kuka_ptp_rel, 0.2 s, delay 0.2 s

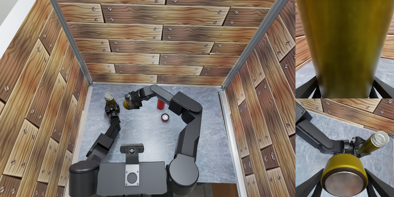R joints -75 19 83 -69 -59 52 29, 482 54 291, -6 72 -69, 97 22 15, 67. L joints 28 -6 -33 47 35 34 26, 611 213 91, 96 27 1, 27 -96 -1, 65. Camera -93 -45 1311, 52 -3 -86, -3 -100 1

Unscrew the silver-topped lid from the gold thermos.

R: PTP_REL {A1 3.47, A2 1.16, A3 -3.66, A4 0.19, A5 3.45, A6 0.90, A7 -5.72}
R: GRIP(26.0)
L: PTP_REL {A1 -0.33, A2 -0.02, A3 -0.13, A4 0.43, A5 -0.38, A6 0.33, A7 -0.22}
L: GRIP(99.5)
